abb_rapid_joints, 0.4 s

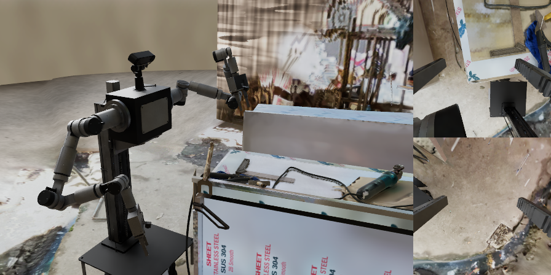R joints 104 -51 -102 -111 37 94 -19, 405 -402 -145, 33 1 -95, 62 -76 21, 92. L joints -166 -73 110 -117 -72 150 -68, 486 391 295, 34 -3 -94, 0 -100 3, 92. Torso joints 597. Base. Camera 1261 -1390 819, -46 82 -34, 87 49 0
T_ROB_R: MoveAbsJ [103.8,-50.6,-101.9,-111.2,37.3,94.1,-18.5], vmax, fine, tool0;
T_ROB_R: g_MoveTo 92.0;
T_ROB_L: MoveAbsJ [-165.7,-72.5,110.4,-116.6,-72.2,150.2,-67.9], vmax, fine, tool0;
T_ROB_L: g_MoveTo 92.0;
Set_torso [597.2];
Set_base [0.0,0.0,0.0];

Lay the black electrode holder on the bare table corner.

Set_base [18.1,-8.5,-1.2];
